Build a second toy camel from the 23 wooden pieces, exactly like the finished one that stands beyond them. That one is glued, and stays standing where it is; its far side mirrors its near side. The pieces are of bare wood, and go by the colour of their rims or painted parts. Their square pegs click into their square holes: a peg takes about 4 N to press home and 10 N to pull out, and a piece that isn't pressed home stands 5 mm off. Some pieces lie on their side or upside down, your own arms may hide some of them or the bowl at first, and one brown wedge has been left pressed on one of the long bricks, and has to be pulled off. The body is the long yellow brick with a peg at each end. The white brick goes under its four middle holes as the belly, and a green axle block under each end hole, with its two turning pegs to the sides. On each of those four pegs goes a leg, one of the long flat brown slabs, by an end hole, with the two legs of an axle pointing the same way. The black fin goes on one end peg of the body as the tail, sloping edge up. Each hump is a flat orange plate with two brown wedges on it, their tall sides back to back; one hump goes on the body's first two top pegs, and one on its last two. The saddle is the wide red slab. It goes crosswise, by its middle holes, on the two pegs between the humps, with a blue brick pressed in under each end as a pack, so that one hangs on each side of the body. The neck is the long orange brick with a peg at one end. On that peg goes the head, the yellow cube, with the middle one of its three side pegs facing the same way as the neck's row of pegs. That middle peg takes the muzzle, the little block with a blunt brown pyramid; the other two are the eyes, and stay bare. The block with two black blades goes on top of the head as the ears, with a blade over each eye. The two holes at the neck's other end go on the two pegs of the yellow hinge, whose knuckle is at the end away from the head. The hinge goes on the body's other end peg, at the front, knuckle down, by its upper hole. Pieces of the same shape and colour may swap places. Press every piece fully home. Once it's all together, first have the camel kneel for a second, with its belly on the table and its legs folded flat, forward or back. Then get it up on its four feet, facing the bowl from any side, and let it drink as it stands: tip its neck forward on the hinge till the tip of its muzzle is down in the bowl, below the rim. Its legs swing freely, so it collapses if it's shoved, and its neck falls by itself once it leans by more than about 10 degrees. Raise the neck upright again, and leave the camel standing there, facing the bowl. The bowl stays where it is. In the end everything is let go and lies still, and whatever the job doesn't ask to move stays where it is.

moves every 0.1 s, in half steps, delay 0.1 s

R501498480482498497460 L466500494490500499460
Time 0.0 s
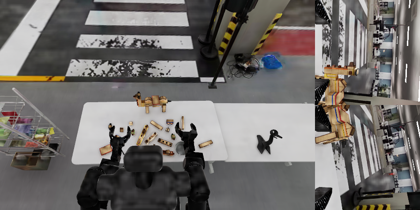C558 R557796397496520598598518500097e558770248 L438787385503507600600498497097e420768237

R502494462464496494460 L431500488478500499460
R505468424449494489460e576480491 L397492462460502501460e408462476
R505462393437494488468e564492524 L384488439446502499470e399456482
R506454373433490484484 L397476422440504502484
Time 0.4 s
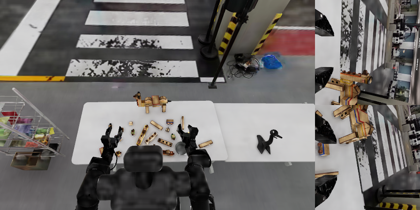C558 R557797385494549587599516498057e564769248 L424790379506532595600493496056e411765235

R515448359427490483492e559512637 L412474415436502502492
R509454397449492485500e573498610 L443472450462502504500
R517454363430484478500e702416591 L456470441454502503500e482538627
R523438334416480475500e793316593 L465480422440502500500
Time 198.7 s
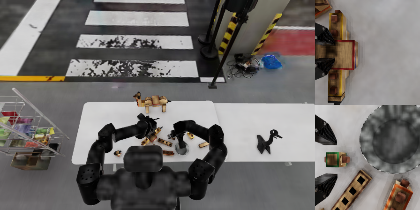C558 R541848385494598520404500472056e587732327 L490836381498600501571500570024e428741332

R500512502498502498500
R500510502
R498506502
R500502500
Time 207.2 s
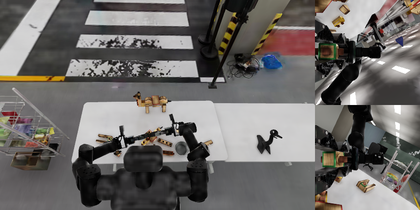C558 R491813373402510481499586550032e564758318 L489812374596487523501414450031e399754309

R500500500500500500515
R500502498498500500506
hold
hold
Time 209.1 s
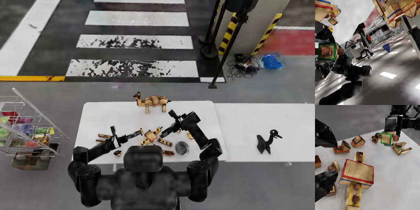C558 R514823375432570478535558574047e581750318 L472812381592487538509414450031e393753305

R526544492526480444500 L488500503
R521548491526480444500
R519552491526480442500
R511562489524480442500
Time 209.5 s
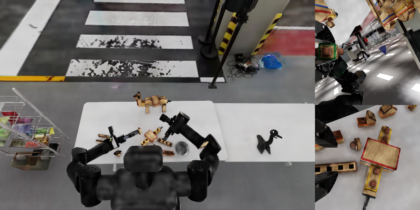C558 R521833375470595488543524587047e579749320 L469812382591487540510414451031e392753304

R509570489524480444500
R501560490514488467500
R499546490501496490500
R510524499
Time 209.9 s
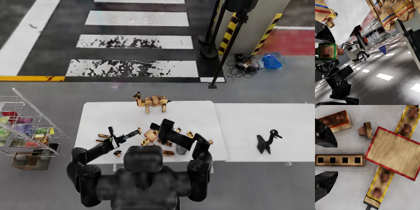C558 R522845374500600500537500593047e568752322 L469812382591487541510414451031e392753304

R504510498
hold
hold
hold
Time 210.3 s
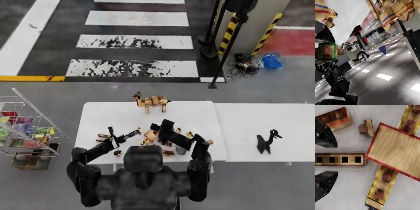C558 R523847374500600500537500593047e567753322 L469812382591487541510414451031e392753304

hold
R502520500500500500509
R502534500500500500509
R504532494500502500506
R502526496
R500522498
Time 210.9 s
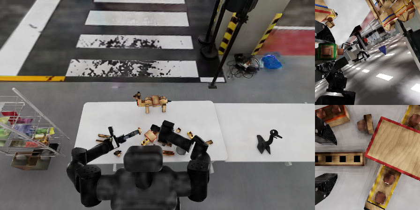C558 R523851374500600500538499593054e566755321 L469812382591487541510414451031e392753304

R500520498
R500514500
R500514498
R500514500
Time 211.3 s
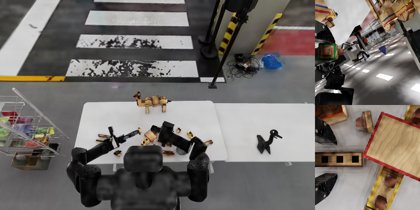C558 R523855374500600501538500593054e565756320 L469812382591487541510414451031e392753304

R502514498
R502512500
R500512498
R500506498
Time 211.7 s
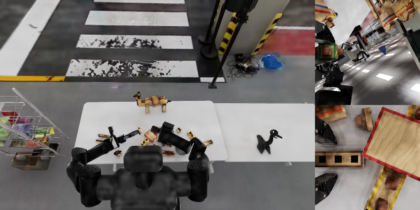C558 R523858374500600500538500593054e564757319 L469812382591487541510414451031e392753304

hold
hold
hold
R500500500500500500462
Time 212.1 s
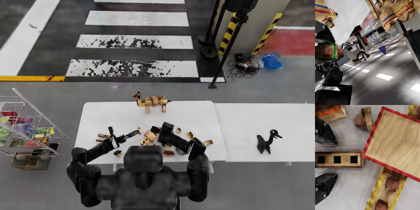C558 R523858374500600500538500593055e563757319 L469812382591487541510414451031e392753304

R500500500500500500462
R500500500500500500470
R500500500500500500487
R500500500500500500487
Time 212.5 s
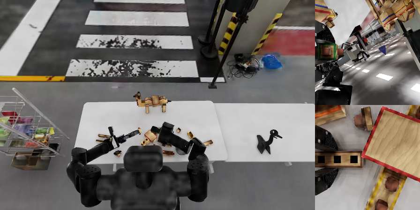C558 R523858374500600500538500593031e564757319 L469812382591487541510414451031e391752304

R500500500500500500487
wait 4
R500486500 L506500502493496516490
R500472500 L510500505486492533490
R514442505504502504490 L522480505481492545490
R529418508510504507490 L536474506476490556490
R543398515523514519490 L546462505476490556490
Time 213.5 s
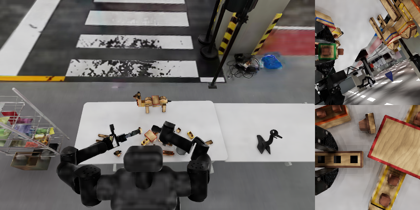C558 R525851374499600502539498592031e570756317 L470815384585521548540415465031e381743302

R545390513534520528490 L550460505476490556490
R535398516540526533490 L551462507476490556490
R515412515544530535490 L549460513478490558490e534488560
R493434512547532539490 L551462515476490558490e563500578
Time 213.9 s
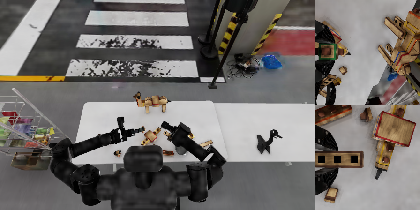C558 R533829379483594529554484583031e586757300 L476812385560565547577437488031e378733308

R485448513545532539490 L551462517476490558490
R475464512543532539490 L547464519478490560490
R469472514544532537490 L537470522478488560490
R456486509542530537490 L527480516481490549490
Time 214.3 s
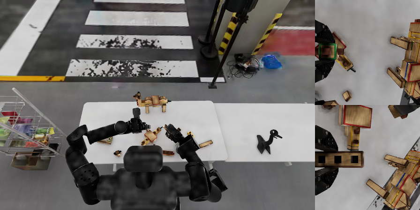C558 R528817385470570565576476561031e581767271 L484807387521592534597476505031e396732326

R450496509540530537490 L515486515485490541490
R441506510540532537490 L503496512492494525490
R429512511542530537490e426514477 L503496510500500506490
R406524506540528537490e425520521 L494502504e499476508
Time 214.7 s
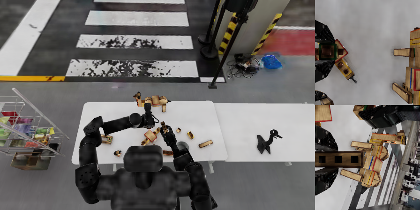C558 R518812390474534590592482534031e563771254 L488804388497597526599500511031e414728336

R392528509540526535490 Le501470512
R390526507532520528490 L498498504
R404528504523514521490
R446516505511506509490e467506572
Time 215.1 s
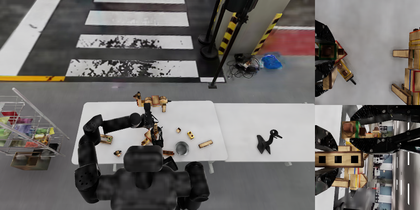C558 R501816391489504599599498512031e546775262 L487804389497596526599500511031e413725337

R460506503502494500490 L504498500e502484506
R474490500502494500490 L508498499e504484506
R478490499 L510498499
R478490499 L512498499
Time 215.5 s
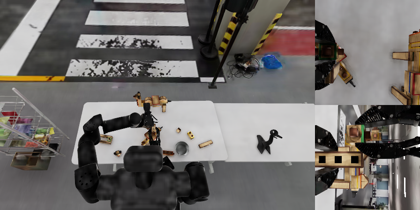C558 R497819392491502600600500509031e543775270 L486804389496596526599501512031e413724337

R478490499 L512498497
R478490499 L512498497
R478490497 L512498497
R478490497 L510498497
R478490497 L510498497
R478490497 L512498497
R480490499 L512498497
R480490499 L512498497
R463490518502494502490 L512498497
R446488540502494504490 L512498497
R439486552504494504490e487494583 L512500495
R443476552506492502490 L510502493
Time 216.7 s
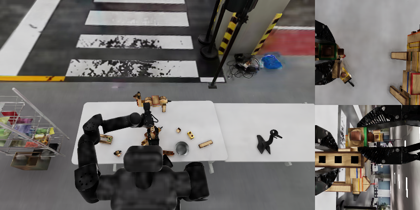C558 R494820396491502600600501509031e541775276 L486804390496596527599501512031e413724337

R451480545506492500490 L510502493
R462490532e490488563 L508502495
R480496529
R483492521502498496490
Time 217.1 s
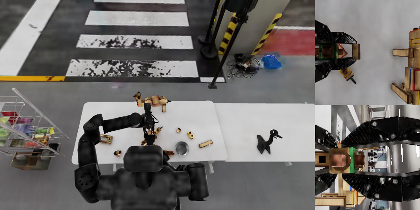C558 R485817404487500599599503513031e539773289 L488804389498596526599500511031e414724338

R487494513
R493496508502500498490
R498498500
R505500492
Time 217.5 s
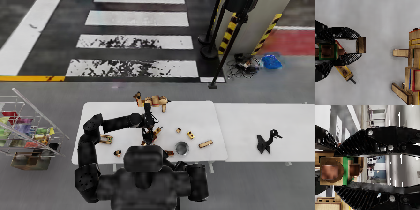C558 R482816406486499599599501514031e538772294 L487804389497596526599500511031e414723338

R507500488
R507502486e522500505
R505502492e517498511
hold
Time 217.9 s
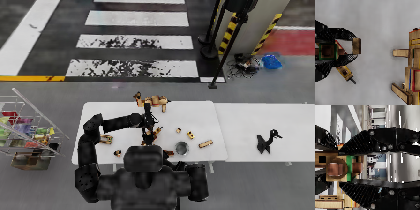C558 R483816403487499599599501513031e540772293 L487804389497596526599500511031e414723338

R502496504
R506498506
R506498506
R506500504
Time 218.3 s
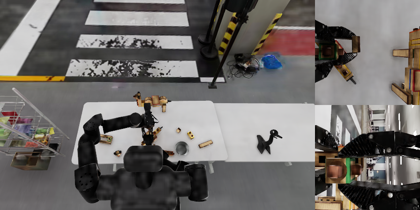C558 R482816403486498599599500514031e541772294 L487804389497596526599500511031e414723338

R504502502
hold
hold
hold
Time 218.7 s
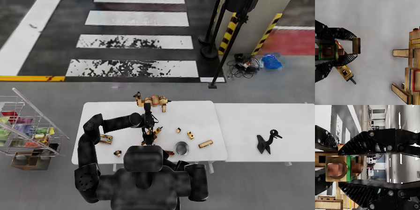C558 R483816403486499599599500514031e541772294 L487804389497596526599500511031e414723338

hold
R508504497498502500490
R514508493496504498490
R515510491
R511510489498502500490
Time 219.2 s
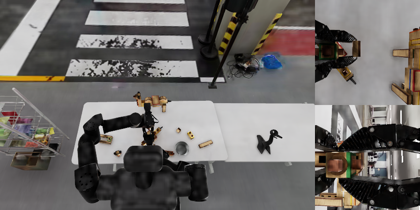C558 R485816403488500599599500512031e543772294 L487804389497596526599500511031e414723338

R509508491498504500490
R505506490e515498509
R501502486e519498509
R491496489
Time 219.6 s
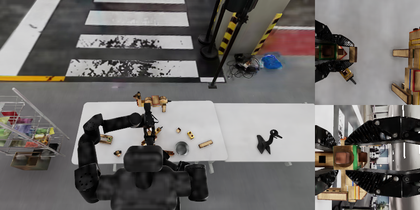C558 R488818401492501600600500508031e544772293 L487804389497596526599500511031e414723338

R493498490
R498502494
R498504494
R498504494
